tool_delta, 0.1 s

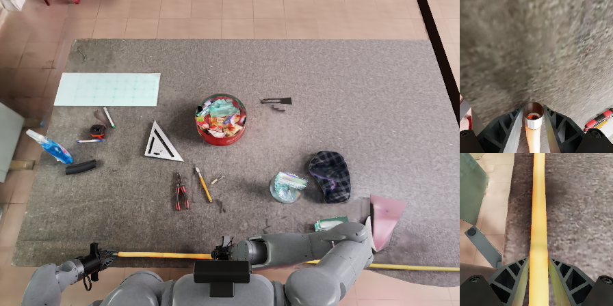R -72 1228 63, -58 82 1, 3 0 100, 17. L -466 1229 72, 50 79 36, 2 -42 91, 21. Camera 1253, 0 92 38, 100 1 0

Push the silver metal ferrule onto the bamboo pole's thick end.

R500500500500500500483 L494501503500500500479
